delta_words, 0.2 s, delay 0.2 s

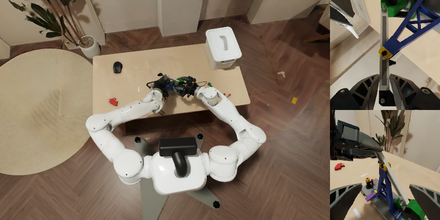R 77 1064 564, -74 38 56, 61 1 79, 85. L -17 1043 605, 23 37 90, -70 70 -11, 16. Camera 1280, 0 94 33, 100 0 0

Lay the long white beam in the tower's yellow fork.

R right 0 tipaway 0 open 1 L left 7 down 10 near 1 tipaway 2 tipright 13 close 16
